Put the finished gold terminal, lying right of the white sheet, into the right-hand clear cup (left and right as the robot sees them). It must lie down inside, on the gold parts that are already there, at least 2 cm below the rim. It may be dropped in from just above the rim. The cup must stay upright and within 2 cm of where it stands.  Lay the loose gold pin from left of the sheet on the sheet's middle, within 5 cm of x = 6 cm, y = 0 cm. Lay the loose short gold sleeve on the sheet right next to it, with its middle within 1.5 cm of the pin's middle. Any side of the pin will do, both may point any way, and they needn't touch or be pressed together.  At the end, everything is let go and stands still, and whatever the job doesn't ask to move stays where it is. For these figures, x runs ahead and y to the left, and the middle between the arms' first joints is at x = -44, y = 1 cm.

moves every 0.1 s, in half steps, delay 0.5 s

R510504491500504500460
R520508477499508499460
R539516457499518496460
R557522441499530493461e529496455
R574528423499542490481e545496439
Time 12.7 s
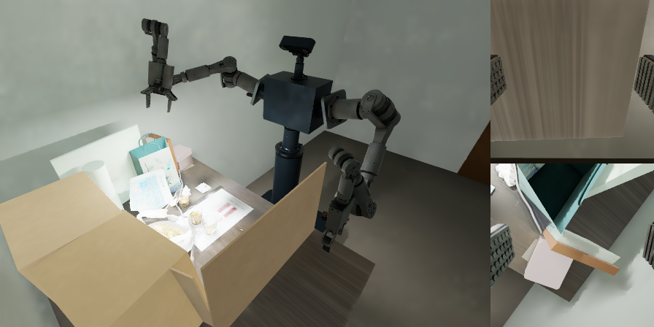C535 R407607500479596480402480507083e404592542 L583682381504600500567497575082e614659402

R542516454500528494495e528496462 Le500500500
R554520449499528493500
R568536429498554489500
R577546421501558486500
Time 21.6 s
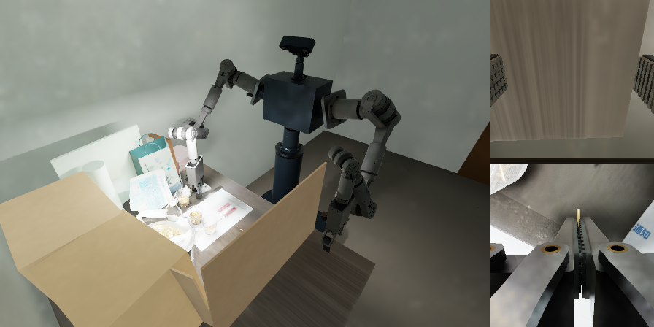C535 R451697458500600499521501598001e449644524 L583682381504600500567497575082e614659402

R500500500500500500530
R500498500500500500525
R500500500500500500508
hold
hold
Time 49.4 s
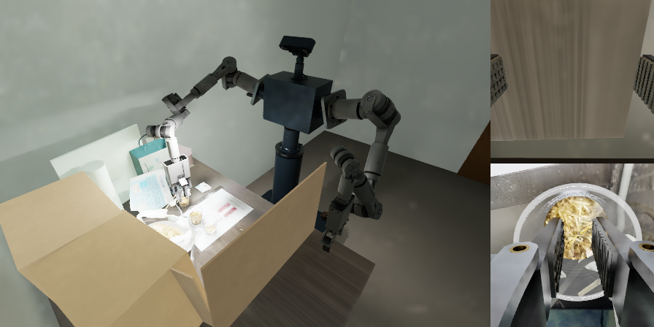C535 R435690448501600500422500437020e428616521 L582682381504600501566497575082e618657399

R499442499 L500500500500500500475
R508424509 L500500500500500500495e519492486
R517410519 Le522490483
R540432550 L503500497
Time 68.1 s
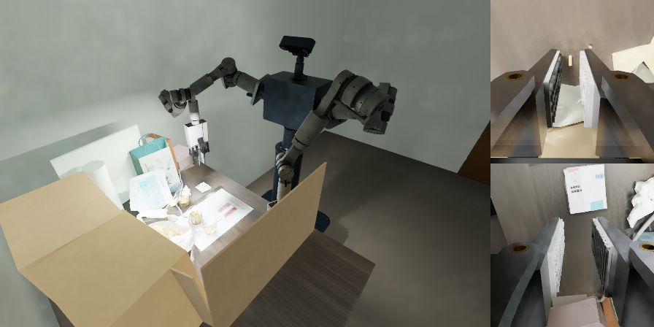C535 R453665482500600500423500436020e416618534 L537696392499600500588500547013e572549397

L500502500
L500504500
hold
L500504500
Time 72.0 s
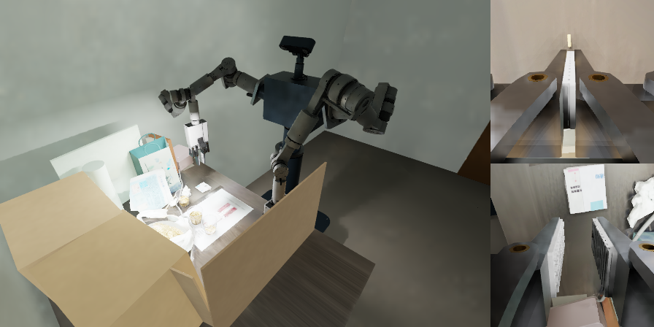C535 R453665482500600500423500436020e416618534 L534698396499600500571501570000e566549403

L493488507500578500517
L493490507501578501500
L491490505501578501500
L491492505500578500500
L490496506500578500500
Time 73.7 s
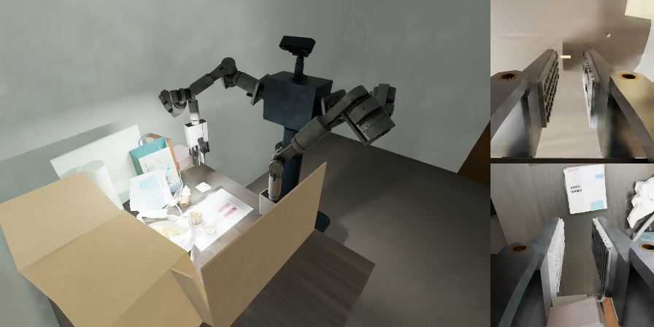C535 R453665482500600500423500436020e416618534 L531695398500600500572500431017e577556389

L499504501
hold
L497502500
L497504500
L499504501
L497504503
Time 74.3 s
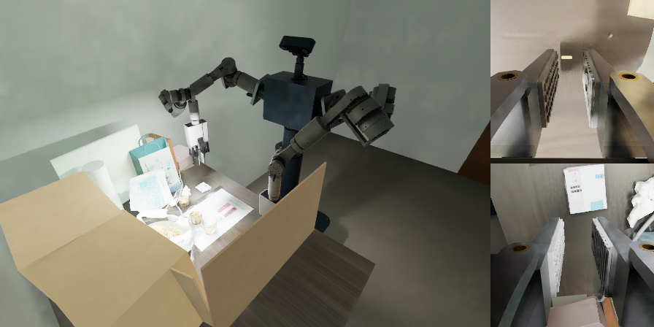C535 R453665482500600500423500436020e416618534 L531695398500600500572500431017e576557389

L497504500
L500504500
L500504500
hold
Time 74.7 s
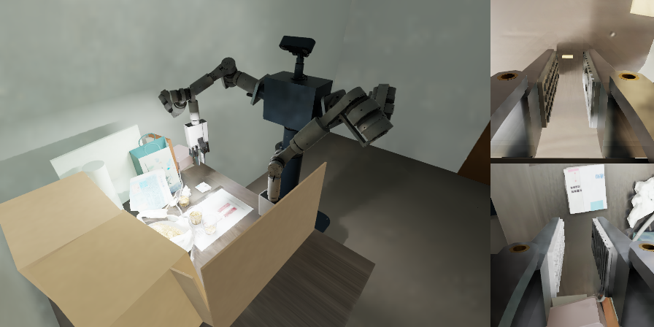C535 R453665482500600500423500436020e416618534 L530696398500600500573500431017e576557389

L500504500
L500504500
L500504500
L499504501
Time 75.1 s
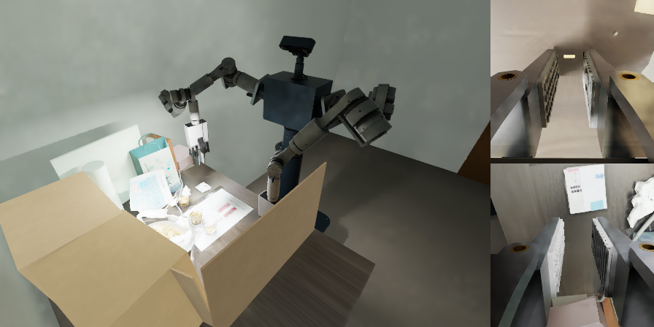C535 R453665482500600500423500436020e416618534 L530697398500600500573500431017e575558389

L499504501
L500500500
hold
hold
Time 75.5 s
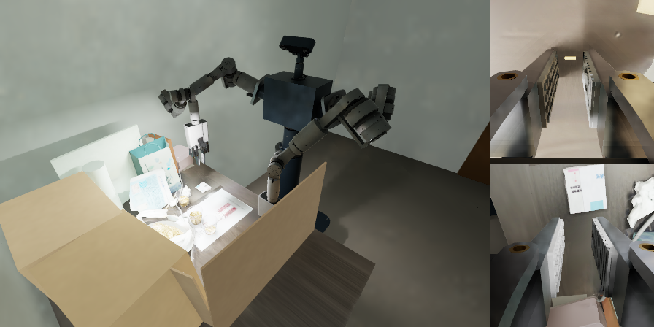C535 R453665482500600500423500436020e416618534 L530697398500600500572500431017e575558389

L500498500
L501496499
hold
L500500500
L500502500
L500502500500500500495
L500500500500500500495
L500500500500500500495
L500502500500500500495
L500500500500500500495
L500500500500500500495
hold
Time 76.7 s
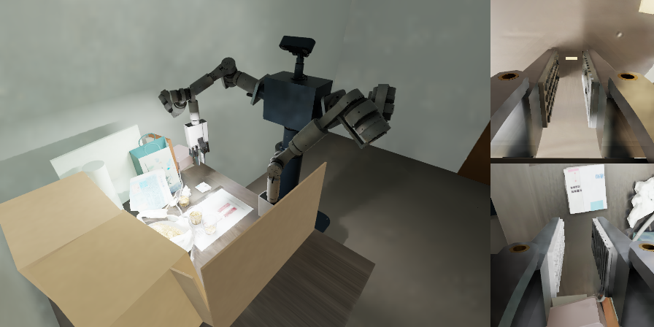C535 R453665482500600500423500436020e416618534 L530698398500600500572500431014e575558390

hold
hold
hold
hold
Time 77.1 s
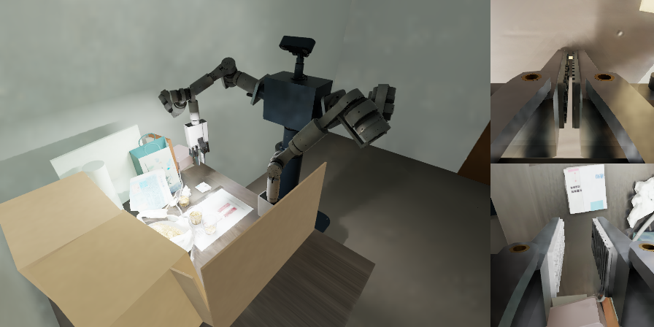C535 R453665482500600500423500436020e416618534 L530697398500600500572500431001e575558390

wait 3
L500492500
L500482500
L485472508
L474466515
L449480530500496500500
L431494540500490500500
L419500551500486500500
L409500554500482500500
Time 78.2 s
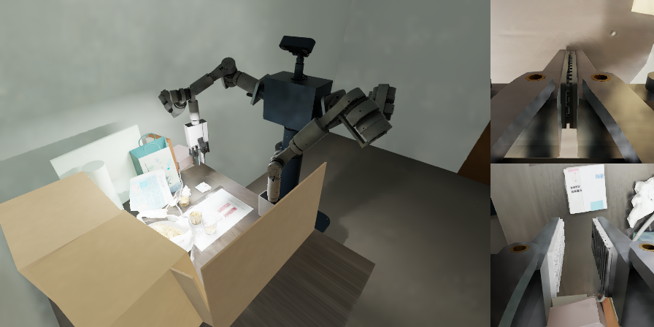C535 R453665482500600500423500436020e416618534 L530696398501600500573500431000e575558390

L406502557501480501500
L406502557500480503500
L410502556499482501500
L418502552500484500500
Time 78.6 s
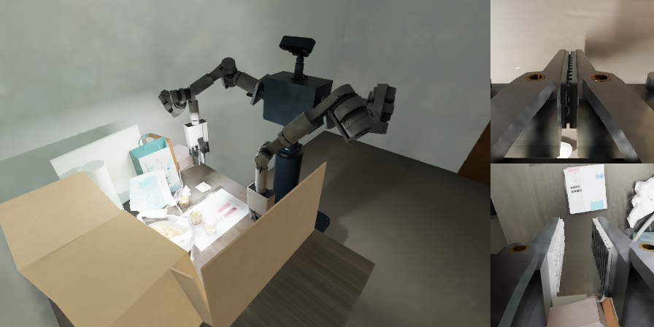C535 R453665482500600500423500436020e416618534 L518691405500600500576500435000e569558396

L424502547500488500500
L432502541500490500500
L444504536
L450508531
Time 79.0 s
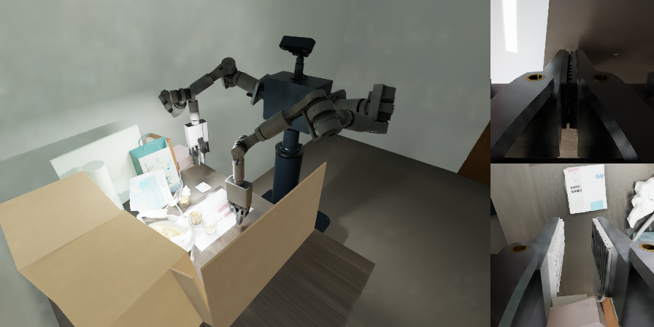C535 R453665482500600500423500436020e416618534 L498691416499600499586500448000e556565409

L466518522
L484526515
L493522504
L500516503
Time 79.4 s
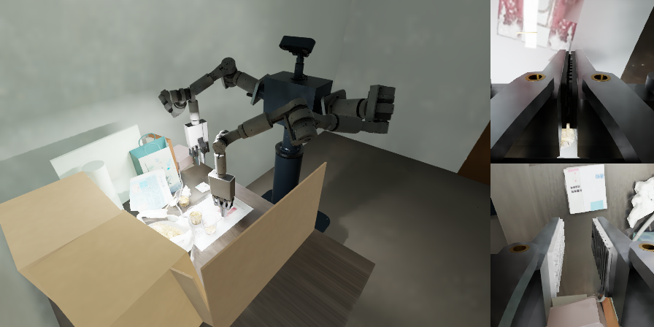C535 R453665482500600500423500436020e416618534 L482691425500600499590500457000e547576421

L500508500
hold
hold
hold
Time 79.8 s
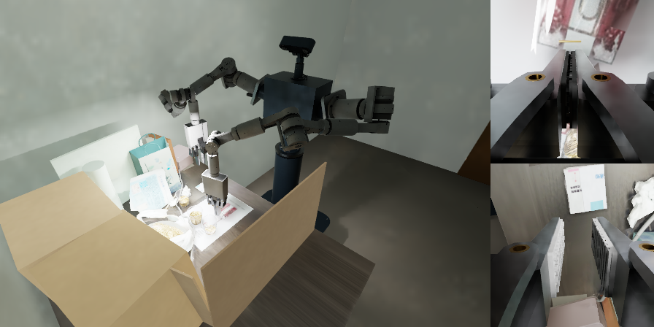C535 R453665482500600500423500436020e416618534 L476695429499600500590501457000e544585428

hold
hold
L500502500
L500502500500500500516
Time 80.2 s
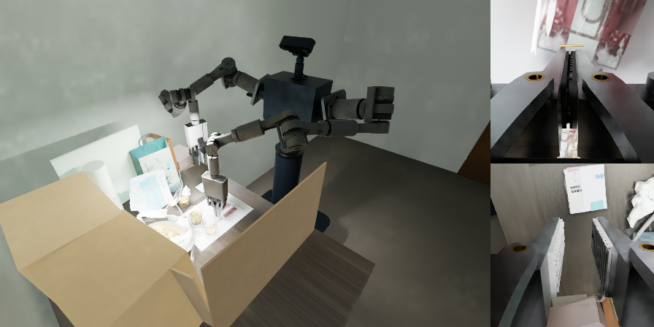C535 R453665482500600500423500436020e416618534 L476696430499600500590501457000e544587429

L500500500500500500516
L500500500500500500513
hold
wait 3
L501484501
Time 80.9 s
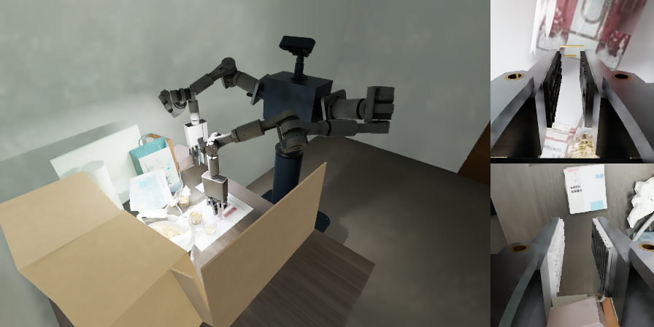C535 R453665482500600500423500436020e416618534 L476697430499600500590501457014e544587429

L503466500
L525442486
L548422473
L566426460
L573440456
L563452460
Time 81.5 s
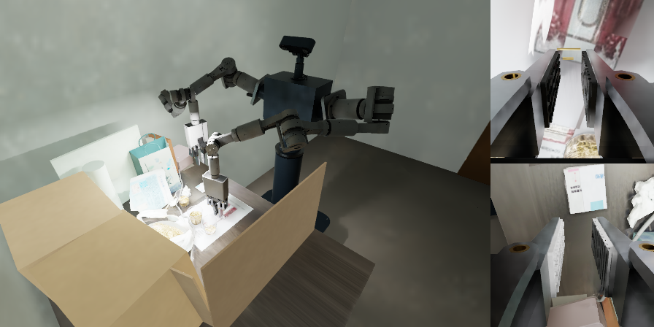C535 R453665482500600500423500436020e416618534 L477696430500600500590500456015e545584428

L550464466
L533476476
L523486487
L510492494
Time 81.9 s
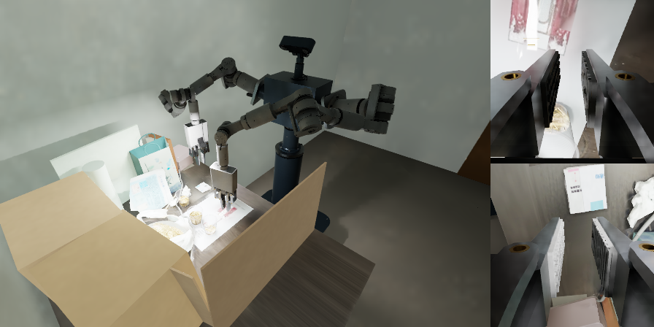C535 R453665482500600500423500436020e416618534 L488682425500600500590500456015e551565417

hold
hold
hold
hold
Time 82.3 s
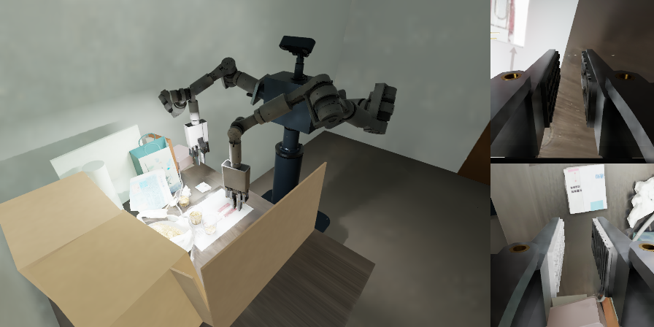C535 R453665482500600500423500436020e416618534 L499675419500600501590500456015e559555410

hold
hold
hold
hold
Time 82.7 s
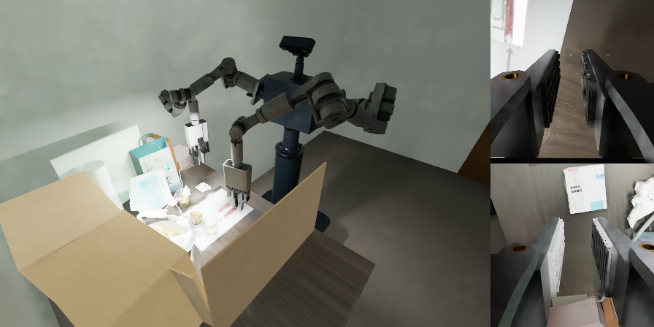C535 R453665482500600500423500436020e416618534 L500675418500600500590500456015e560553409

hold
hold
hold
hold
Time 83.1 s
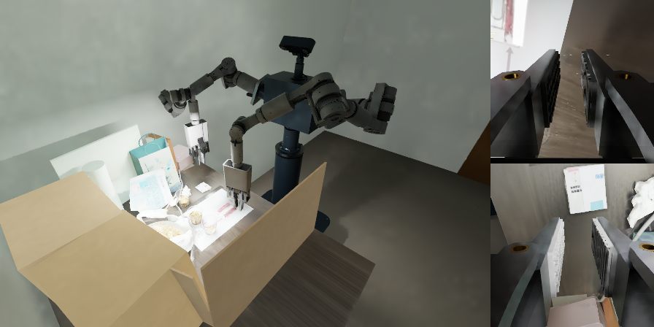C535 R453665482500600500423500436020e416618534 L500675418500600500590500456015e560553409

hold
hold
hold
hold
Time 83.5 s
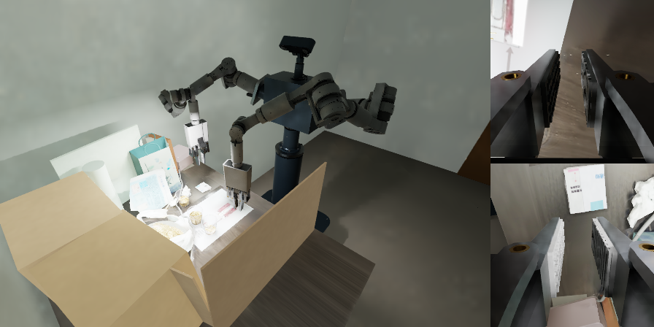C535 R453665482500600500423500436020e416618534 L500675418500600500590500456015e560553409

done
